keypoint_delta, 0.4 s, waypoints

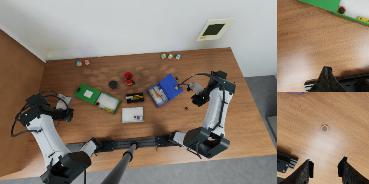R 351 688 197, 3 100 4, 84 -5 54, 44. L -399 682 115, 3 98 20, 99 0 -12, 0. Camera 896, -1 94 34, 100 1 0

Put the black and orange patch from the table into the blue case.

R519648494489497485495503495 L500500500
